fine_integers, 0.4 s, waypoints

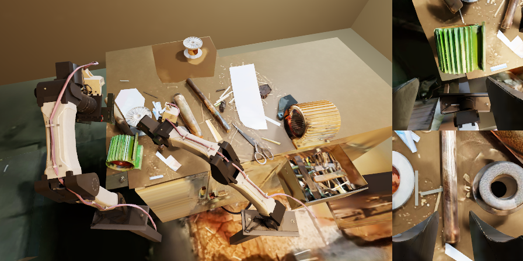R 365 153 241, 76 -3 -65, -21 -96 -20, 39. L 275 358 455, 45 0 -89, 1 -100 1, 87. Camera -149 -11 1064, 54 2 -84, 4 -100 0
36530,15334,24051,-27397,4175,-12597,3876,27455,35837,45504,30500,173,7310,8700

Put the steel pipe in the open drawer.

39225,15801,23939,-26786,3670,-13675,3832,27463,35837,45529,30493,184,7332,8700
